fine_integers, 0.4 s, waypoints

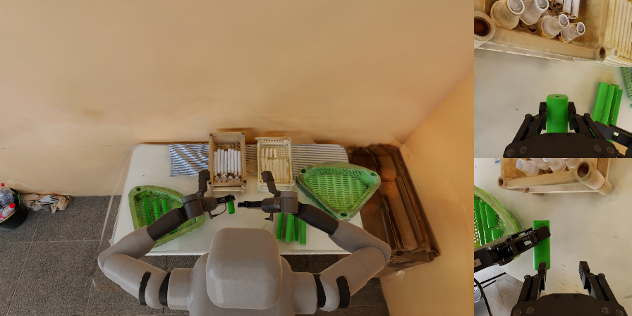R 354 -17 133, 26 57 -78, 13 -82 -56, 43. L 391 47 109, 42 -49 -76, 11 -81 58, 26. Camera -87 22 1259, 52 0 -86, 1 -100 1
35428,-1738,13306,-25007,-665,-3810,4336,39081,4668,10926,24858,3114,5046,2645

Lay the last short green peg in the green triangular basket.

37529,-9712,16306,-26085,-825,-4800,4362,37930,16655,9926,27636,2201,5299,652
